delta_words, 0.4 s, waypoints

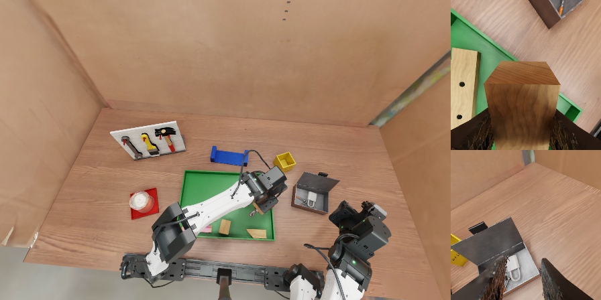R 429 668 143, 48 53 70, 74 18 -65, 31. L 167 760 188, 36 93 4, 53 -17 -83, 48. Camera 881, 1 87 48, 100 -1 0

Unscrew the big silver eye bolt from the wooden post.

R left 72 up 16 away 34 tipaway 17 cw 1 tipleft 20 open 7 L left 6 up 27 away 28 tipnear 10 ccw 21 tipright 15 close 43
